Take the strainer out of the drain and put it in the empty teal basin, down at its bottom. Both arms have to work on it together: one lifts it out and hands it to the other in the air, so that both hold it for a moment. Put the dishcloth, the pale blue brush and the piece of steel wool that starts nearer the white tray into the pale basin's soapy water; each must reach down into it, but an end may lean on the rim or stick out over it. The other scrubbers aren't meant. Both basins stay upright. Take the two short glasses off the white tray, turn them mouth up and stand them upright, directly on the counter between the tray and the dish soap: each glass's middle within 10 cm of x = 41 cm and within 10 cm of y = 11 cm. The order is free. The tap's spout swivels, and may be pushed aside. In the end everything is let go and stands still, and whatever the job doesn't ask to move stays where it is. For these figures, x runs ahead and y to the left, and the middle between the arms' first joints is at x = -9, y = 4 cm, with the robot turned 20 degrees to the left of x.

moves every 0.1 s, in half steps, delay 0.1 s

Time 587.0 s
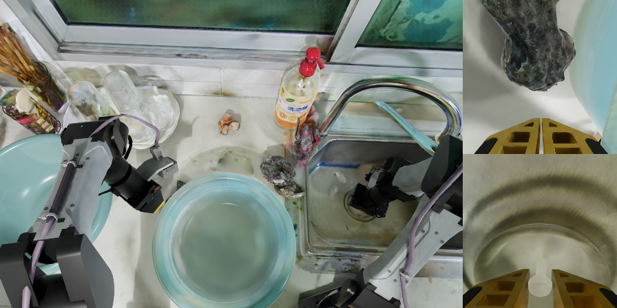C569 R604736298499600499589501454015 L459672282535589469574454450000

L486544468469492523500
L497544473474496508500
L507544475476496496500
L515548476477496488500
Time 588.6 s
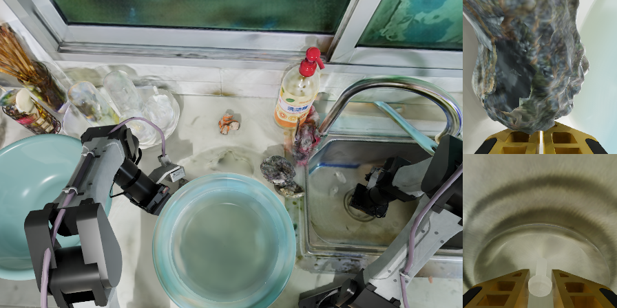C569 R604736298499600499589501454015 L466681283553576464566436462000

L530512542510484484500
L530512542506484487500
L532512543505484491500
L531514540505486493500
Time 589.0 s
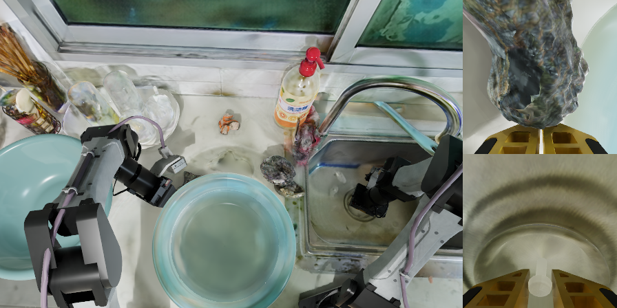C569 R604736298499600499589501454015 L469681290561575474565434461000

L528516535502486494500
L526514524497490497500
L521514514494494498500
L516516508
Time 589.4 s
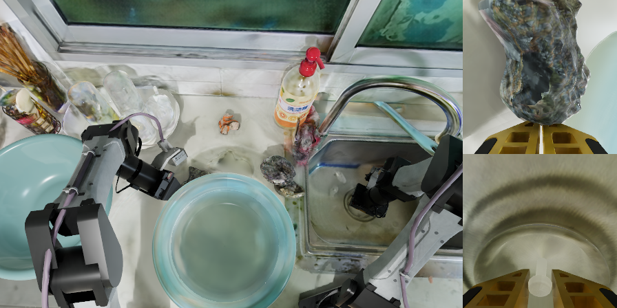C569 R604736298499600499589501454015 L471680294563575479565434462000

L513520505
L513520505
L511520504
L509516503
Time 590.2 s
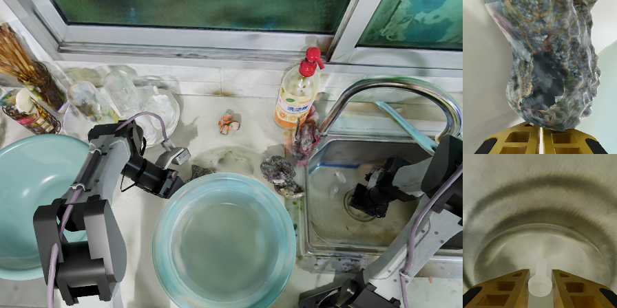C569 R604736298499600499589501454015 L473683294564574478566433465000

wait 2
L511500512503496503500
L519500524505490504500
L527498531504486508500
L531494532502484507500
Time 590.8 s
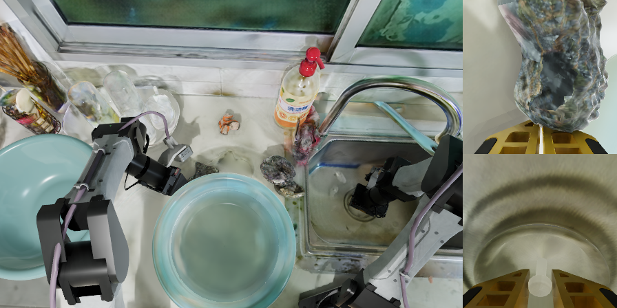C569 R604736298499600499589501454015 L475684298563576483568436464000

L529490533501486509500
L527488539502488511500
L524492542505490517500
L520500541504490520500
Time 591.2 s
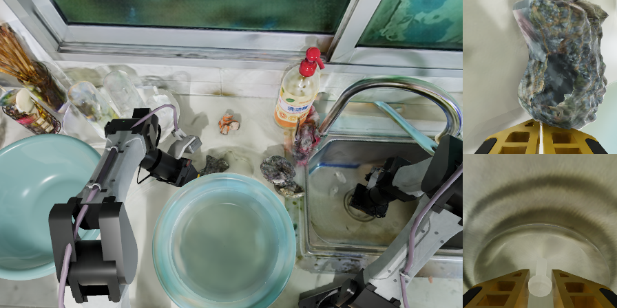C569 R604736298499600499589501454015 L482682305561579489572440465000

L515510537505490527500
L510512539507488534500
L505512535507486534500
L501510534507486534500
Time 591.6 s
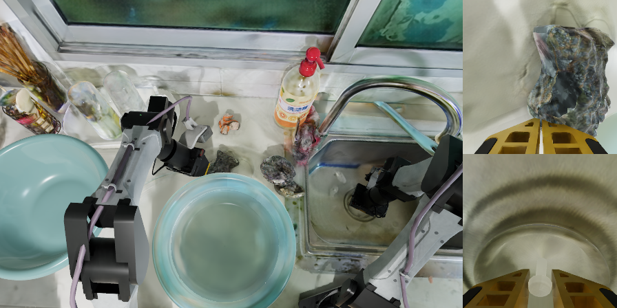C569 R604736298499600499589501454015 L487682312552585496579450464000

L491510520503488527500
L483510511502490520500
L470496496499494515514
L462482487500496513506
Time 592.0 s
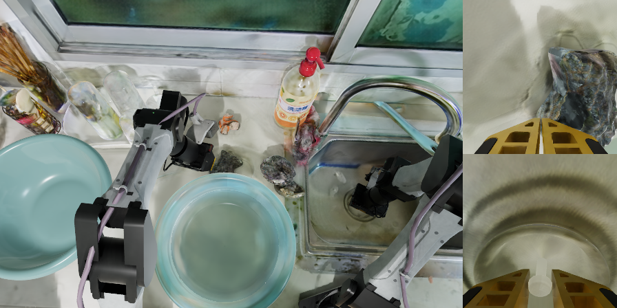C569 R604736298499600499589501454015 L488683314546589499584457466004

L467450493502494518510
L469418504507492523505
L480406527515490531523
L491408545524490534518
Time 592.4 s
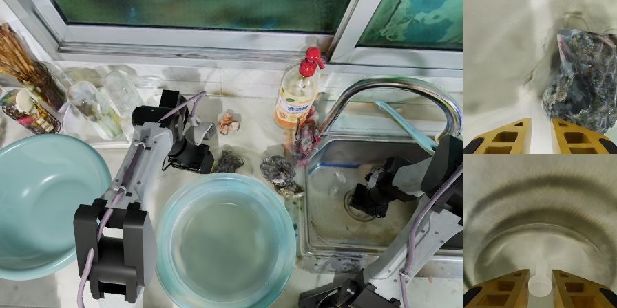C569 R604736298499600499589501454015 L485678314539592498587462469022

L503434541523488538527
L505460534518488540519
L501476534515484541527
L496492537513482543519
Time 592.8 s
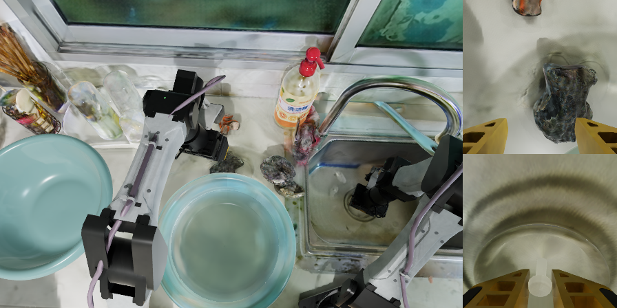C569 R604736298499600499589501454015 L491668320526596510592478468058

L490510530509482541521
L486516527508484539513
L480510516505486529506
L475502512505490523500
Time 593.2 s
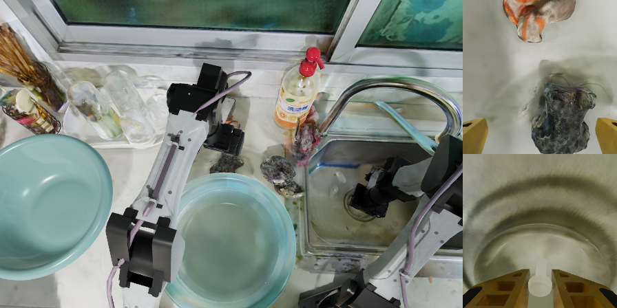C569 R604736298499600499589501454015 L494670324512598514596492472079

L471498505503492516500
L473498503502494513500
L476500502501494511500
L478500503501496511500
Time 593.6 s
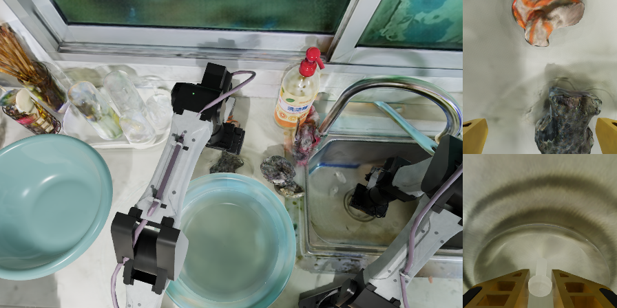C569 R604736298499600499589501454015 L493670325509599515596495474079

L482502504501496509500
L487504502500498506500
L492502499
L496502499
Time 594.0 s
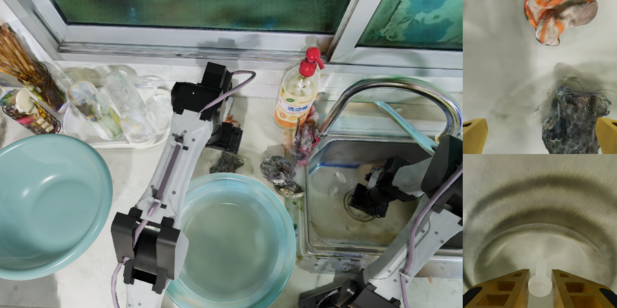C569 R604736298499600499589501454015 L491670325505599516597499475079

hold
hold
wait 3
L510506489496502501500
L520512479493506502500
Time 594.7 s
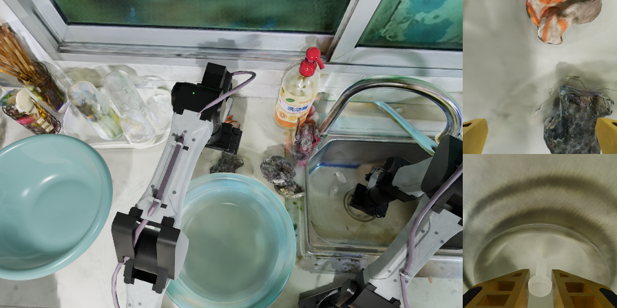C569 R604736298499600499589501454015 L491670325504599515597500475079

L531522464486510504507
L546530452482514504507
L546534452482514504506
L541530461486512504500
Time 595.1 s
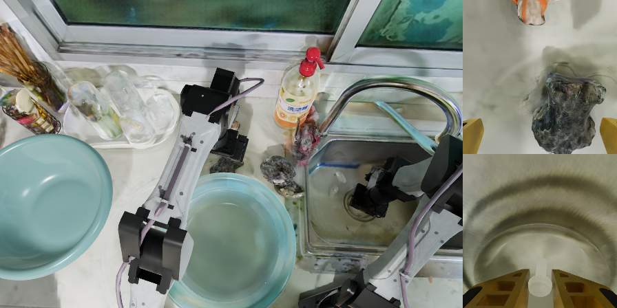C569 R604736298499600499589501454015 L496673319503600507595500470086

L523516476490508503500
L510512484493504502500
L505526491493502502500
L505538493490502503500
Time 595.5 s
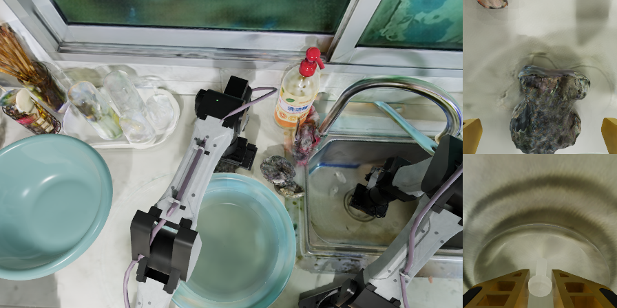C569 R604736298499600499589501454015 L498675316501600503595500468088

L504552489488502504500
L506560489489502502500
L506554489491502501500
L505550487493502502500
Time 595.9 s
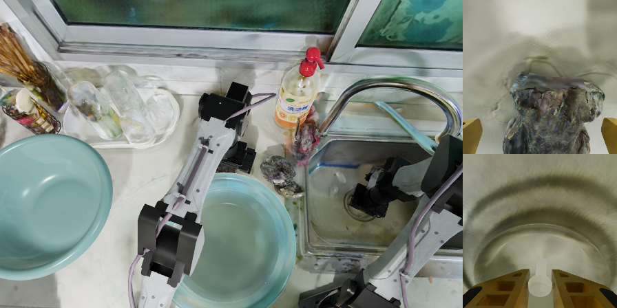C569 R604736298499600499589501454015 L498683316500600499595500468088

L503540484493502502500
L504528482491502501500
L505516487
L506512489
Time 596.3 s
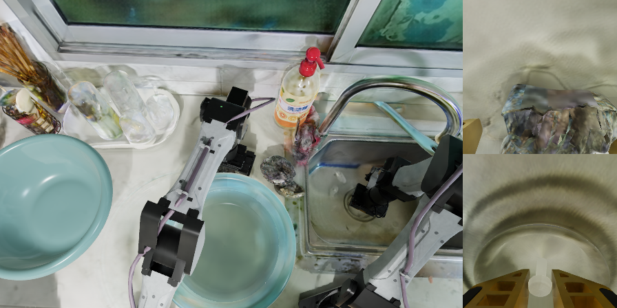C569 R604736298499600499589501454015 L498686316499600497595500468088

L507510492498502499460
L507510492498502499460
L504510489496502501460
L506506487496502501460
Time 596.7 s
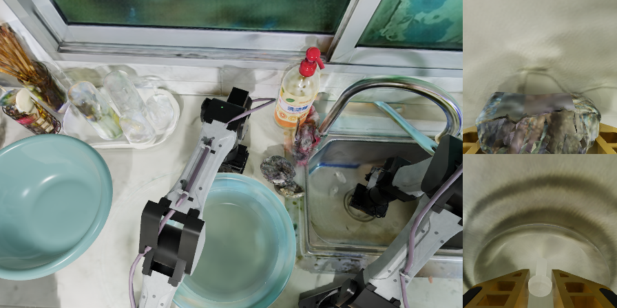C569 R604736298499600499589501454015 L498687316499600497595500468046

L504508489496500501460
L503508491496500501460
L503508491496502501460
L505508491
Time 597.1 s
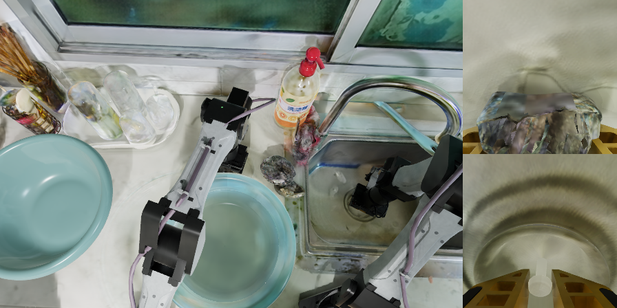C569 R604736298499600499589501454015 L498687316499600497595500468046

L505506491
L505508493
L505506493
L505506493
L502506494
L499506497
L499506497
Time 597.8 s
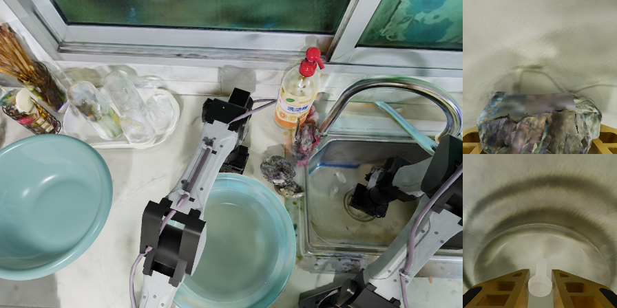C569 R604736298499600499589501454015 L499687315499600497594500467046

L499506497
L499506497
L499506497
L499506497
L506482515508500496490
L510458531517500493490
L516430546529500489490
L518402559541500487490
L514362551548500483490
L507322534551500482490
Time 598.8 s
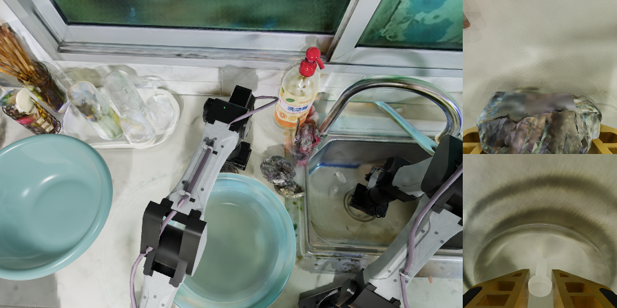C569 R604736298499600499589501454015 L501685320503600507594500467046

L503286510550496479490
L501268496548490477490
L500282481542476470490
L503306472536460464490
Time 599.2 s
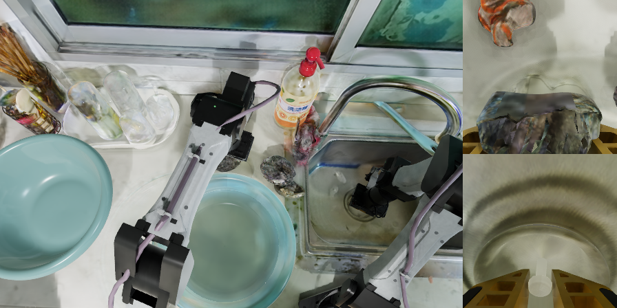C569 R604736298499600499589501454015 L502660320510596527595498469046

L507360431511446463490
L510402391492438463490
L513454365471440473490
L511486353462446482490
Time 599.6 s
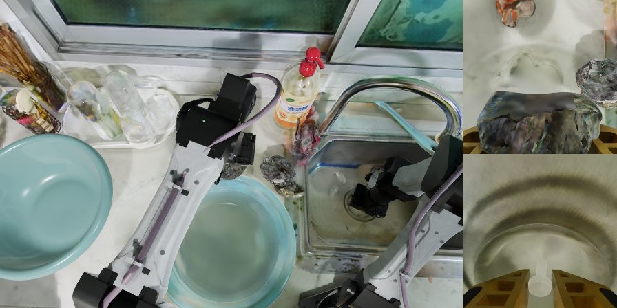C569 R604736298499600499589501454015 L503650305514596524599487494046

L509504357461450491490
L509510357461454495490
R501476503 L511508358465454498490
R501452503 L512506360468454500490
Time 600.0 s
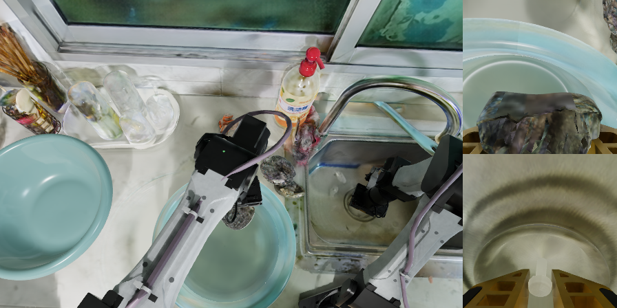C569 R604736298499600499589501454015 L505661280506600497598494517046

R492402506504498499490 L510522374475454500490
R480356508510496497490 L509540389480456502490
R449336512522490497490 L506558434492466497490
R421338509528486497490 L505566472502476494490
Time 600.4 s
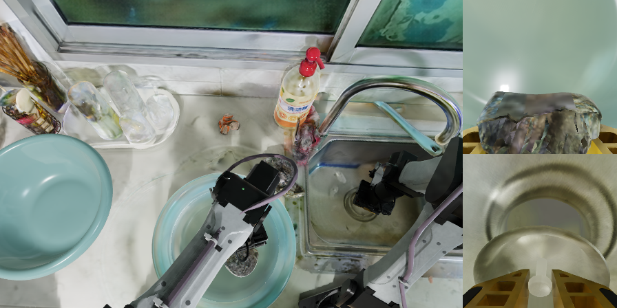C569 R602719299500600501590500456015 L506674260502598481594505534046

R390352494530484504490 L503548497505484491490
R377362489534486512490 L502536501505490493490
R377364495536490519490 L501516503504492495490
R377364500536492523490 L499500502501494496490
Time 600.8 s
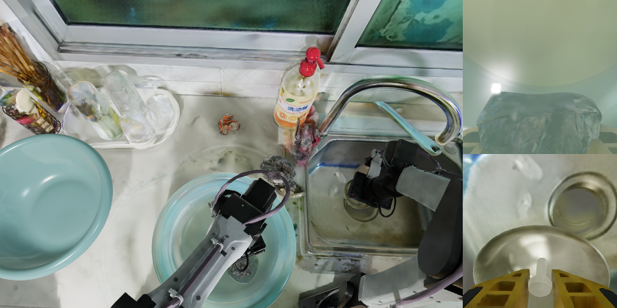C569 R585695299499598517594507466015 L506684259504598482592503538046

R376366504538494532490 L502488505504494495528
R375368501536496538490 L504484508504494495528
R366374496530494548490 L504484508504494495523
R361374498528492554490 L506484508505496493500
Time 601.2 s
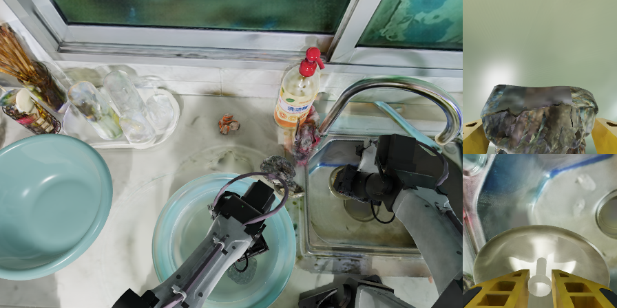C569 R566674300485593534593525474015 L505684258504598482592504539072

R351374503526486564490 L504462508506496496500
R343374501526482572490 L504440508506498496500
R330386490516474582490 L504392514508494490500
R323394485510468586490 L510350527514492484500
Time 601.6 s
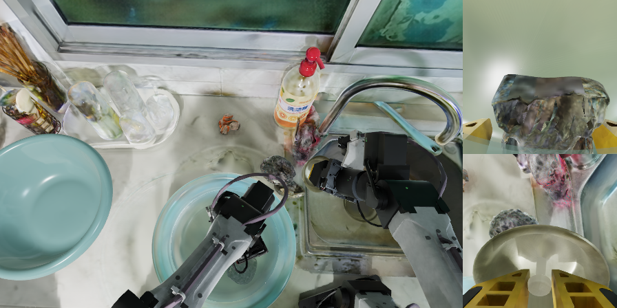C569 R543658302455578543583555487015 L504680256502597477592508539072

R321398485503460590490 L501344540526474462506
R323402479493456593490 L485362550534458446506
R339414476481454586490 L470384545534450438506
R354426470472450581490 L464404530529450436500
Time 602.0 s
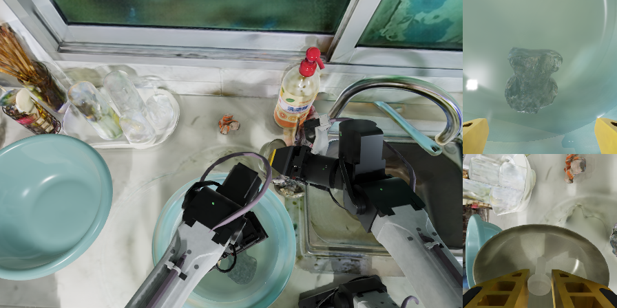C569 R515643306419546536552585509015 L502658264527596497581479554079

R375436469468450569490 L465418522529456434505
R393442467465450560490 L465420522532460433500
R412448467464452549490 L463416521538468433505
R423446473469452542490 L463414521542474434500
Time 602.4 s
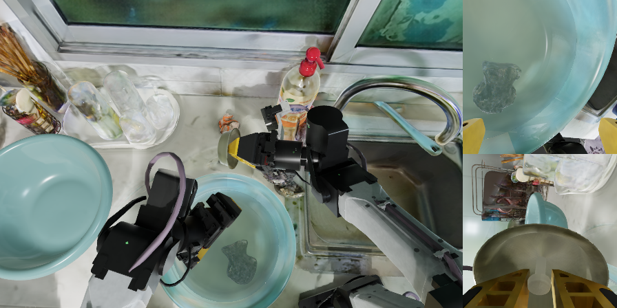C569 R496635306402517513518598511015 L494646271554579528553442562085

R441456475470458532490 L461414520549482439500
R453468475471462524490 L462416519552488442500
R475480474475474512490 L465424515553496451506
R489486477480482504490 L469432510552504459506
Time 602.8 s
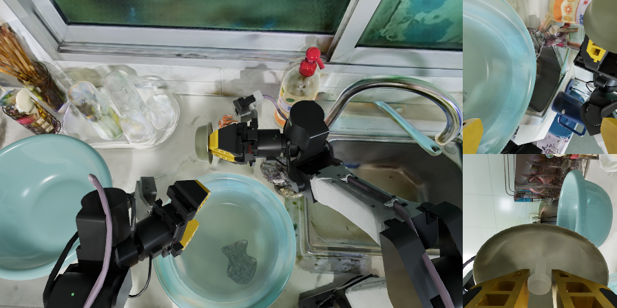C569 R487631306400501496501600503015 L486633279568545558524412540089

R498486482489490501490 L472446507547510470505
R500484487499492502490 L475454506542512476500
R500484487502494501490 L480468510536514481500
R500484487504494501490 L481484517529514483500
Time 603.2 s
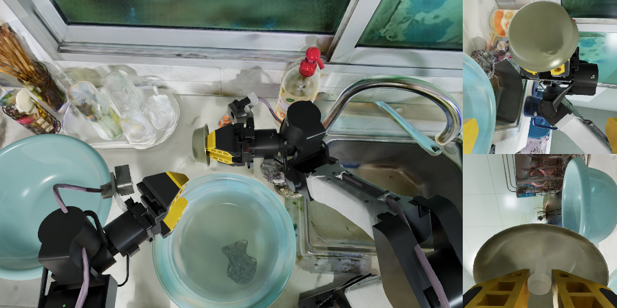C569 R486631305400501493501600497015 L480623284573514566513401507094

R499486489506494502490 L483514530512514483500
R501486492506496502490 L484528539502512482500
R500486494506498502490 L488536540492510480500
R501488496 L491538539485506482500
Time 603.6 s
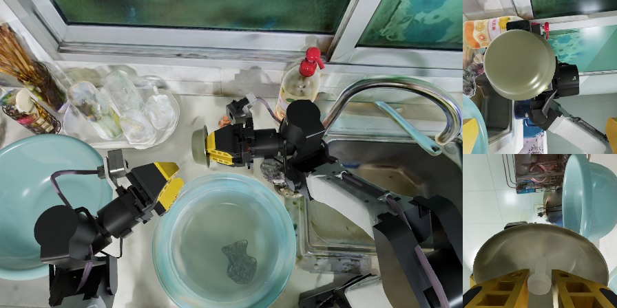C569 R486630304400501491501600497015 L478625292578501563505400495094

R501490496 L492524523486504487500
R501492498 L492504510492502493500
R500494500 L494486504
L492484504
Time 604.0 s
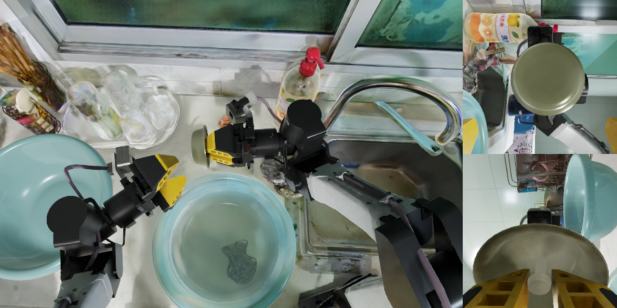C569 R486629303400501491501600498015 L478630294579502561499400504094

L492484504
L492484506506498500500
L494484504506498502500
L496486505
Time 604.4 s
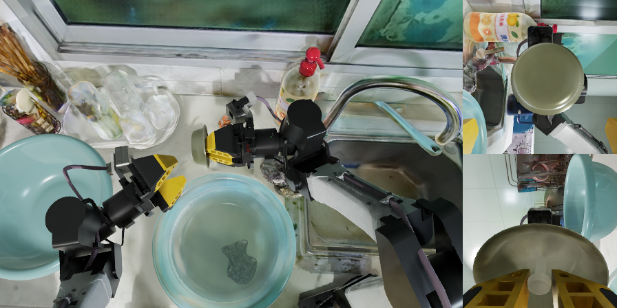C569 R486629303400500491501600499015 L477629294579501561499400503094

L497490503
L497492501
L500494500
L501496498
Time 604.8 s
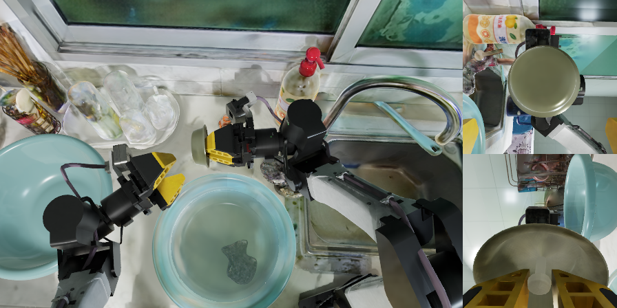C569 R486629303400500491501600499015 L477628294579501561499400503094

L500496500
L500496500
L500496500
L501496498
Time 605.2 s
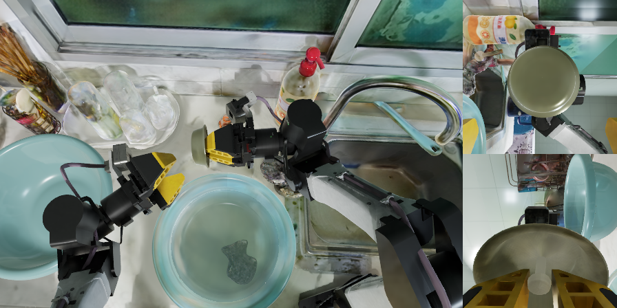C569 R486629303400500491501600499015 L477628294579501561499400503094

hold
L501496498
hold
hold
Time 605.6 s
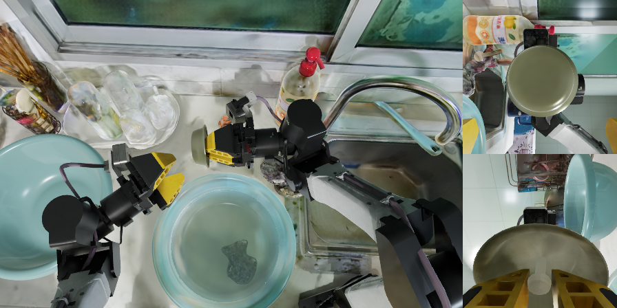C569 R486629303400500491501600499015 L477628294579501561500400502094

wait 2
L513500511
L528502522
L543500534
L550508545
L549518553494496498500
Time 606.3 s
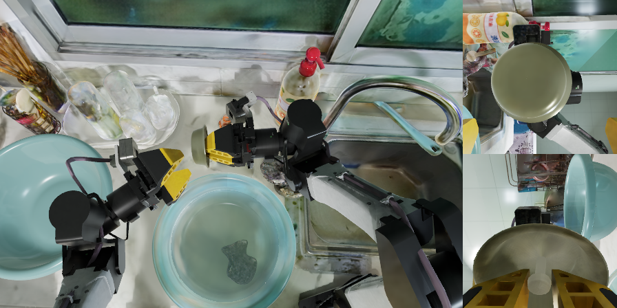C569 R486629303400500491501600499015 L483625297580499559500400499094

L549524555494494498500
L544522551494494498500
L539518547494494498500
L524516534494494498500
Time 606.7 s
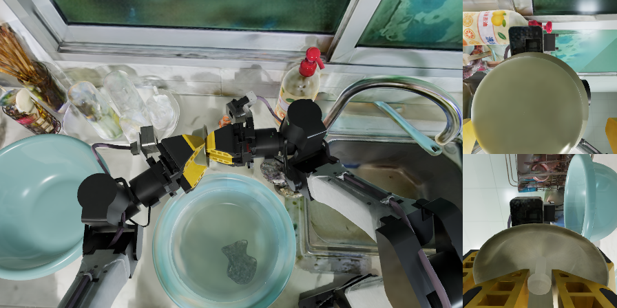C569 R486628304400500491500600499015 L490626303580500560500400500094

R501504498 L514512522496496499500
R501506498 L506514515
R501506498 L506514515
R501506498 L506514515
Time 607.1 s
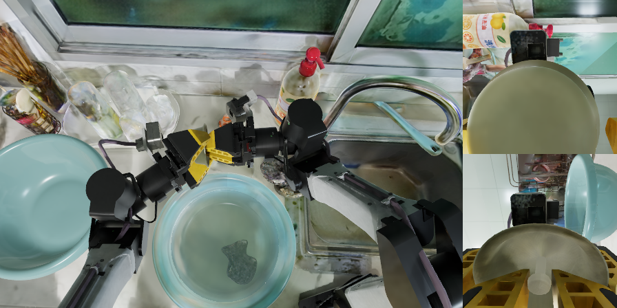C569 R486628304400500491500600500015 L491626304580500560500400500094

R501506498 L506514515
R501506498 L504514508496498499460
R501506498 L503512503496498499460
R501506498 L502506501496500499460
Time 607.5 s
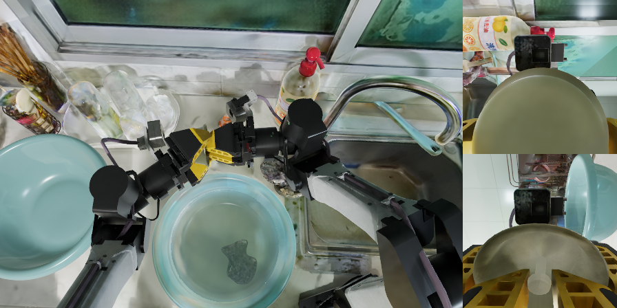C569 R486628304400500491500600500015 L491627306579500561500400501085

R501506498 L502506501496500499460
R501506498 L502506501496500499460
R501506498 L502506501
R501506498 L502506501
R501506498 L502506501
R501506498 L502506501
R501506498 L502504501
R501504498 L500504500
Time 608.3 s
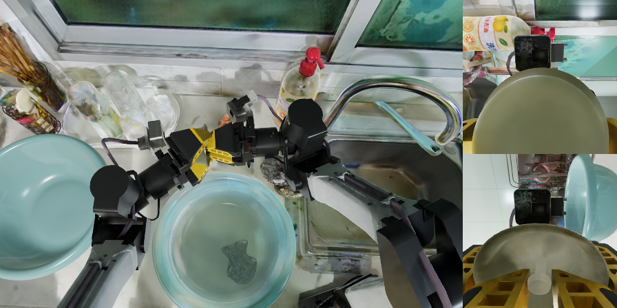C569 R486628304400500492500600499015 L492628306579500561499400501085

R499504497
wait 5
R499502497500498500514
R499502497500498500513
R499502497500498500510
R502500505 L499496497
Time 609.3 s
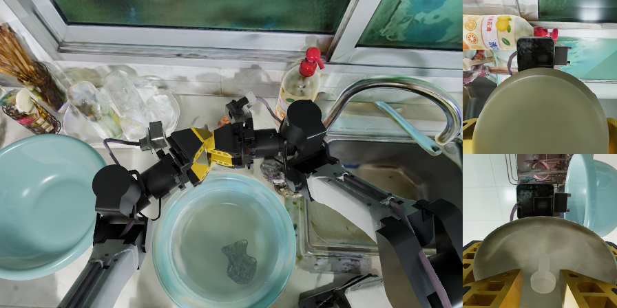C569 R486629303401500490500600499026 L492628306579501562498400504085

R502500507 L499496497
R502500507 L499496497
R522500510 L499496497
R545500511 L499496497
R566502512500504500505 L499496497
R581498515502506501505 L499496497
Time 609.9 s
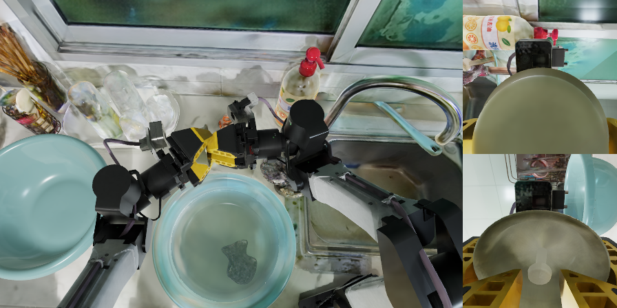C569 R490630304401501490501600497028 L492628306579501562499400504085

R556500534508516494517 L477498500505492510490
R526500553515526488515 L453502503507482517490
R501512577530536474519 L403498505512464534490
R489512606545546463512 L366486502520450547490
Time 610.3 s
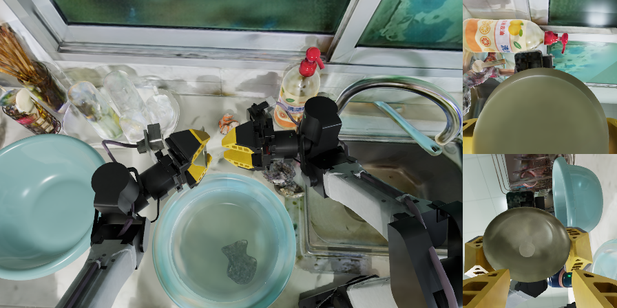C569 R496637308400509497509599487051 L486633307575510566505401509085

R489524612557544446515 L343484496521444562490
R490540609561538434509 L336494492518442572490
R498556597560526424512 L333502487510444580490
R507568589556518418508 L329502485505448584490
